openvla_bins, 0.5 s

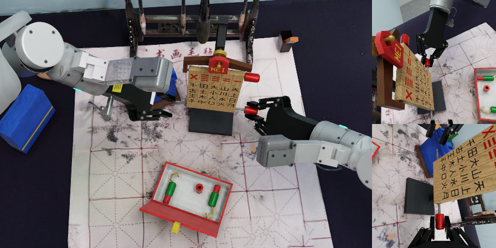R 125 -25 791, -66 -33 68, 10 -93 -35, 15. L -35 -32 760, 69 27 67, -18 96 -20, 22. Camera 808, 0 -41 -91

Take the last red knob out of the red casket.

128 128 128 128 128 128 0 134 149 129 171 127 186 81
